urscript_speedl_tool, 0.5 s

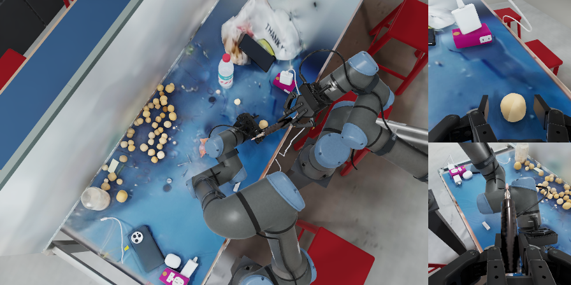R 213 1080 361, -66 67 -35, -47 0 88, 24. L 176 1369 457, 65 57 50, 61 0 -79, 59. Camera 1413, -2 96 26, 100 2 0

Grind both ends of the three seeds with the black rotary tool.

speedl(in_tool([0.000, 0.000, 0.000, 0.00, 0.00, 0.00]), a=5) # right
rq_move(254) # right
speedl(in_tool([-0.009, 0.003, 0.017, 0.00, 0.00, 0.00]), a=5) # left
rq_move(86) # left
